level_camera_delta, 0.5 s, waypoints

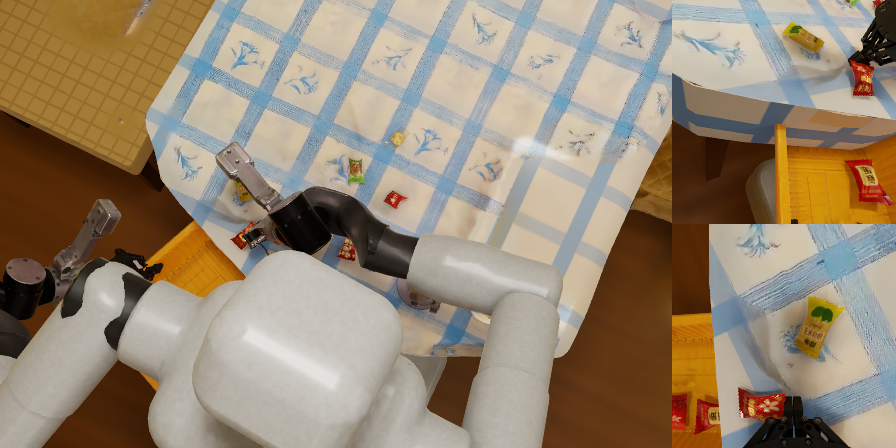R -127 1389 241, -31 94 16, 77 15 62, 1. L -317 1455 181, 65 72 23, 62 -33 -71, 4. Camera 1400, 0 98 17, 100 0 0

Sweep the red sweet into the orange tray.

R444497456499499501501 L500500500500500500496
